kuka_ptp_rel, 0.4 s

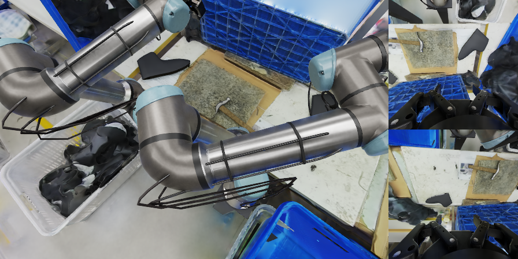R joints 46 -126 110 -94 -70 -42, 375 -286 415, 47 2 -88, -2 100 1, 88. L joints 73 -124 114 -104 -81 -12, 382 292 391, 43 3 -90, 4 100 5, 88. Camera -226 -145 954, 34 23 -91, 57 -82 0

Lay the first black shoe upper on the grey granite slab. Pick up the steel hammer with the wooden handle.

L: PTP_REL {A1 5.54, A2 12.63, A3 4.55, A4 -9.50, A5 -2.70, A6 16.14}
